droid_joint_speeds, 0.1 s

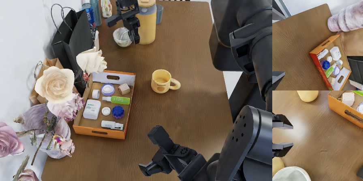R joints -60 -53 75 -92 -82 82 3, 358 -278 130, -18 16 -97, 56 -79 -23, 33. L joints 38 106 -40 -117 62 -31 11, 263 359 151, 58 -40 -71, -57 -82 0, 106. Camera 275 698 950, 5 -61 -79, -100 -7 -1

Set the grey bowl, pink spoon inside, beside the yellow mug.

[-0.28, -0.03, 0.34, 0.34, 0.71, -0.20, 1.09, 0.68, 0.00, 0.00, 0.00, 0.00, 0.00, 0.00, 0.00, 0.01]
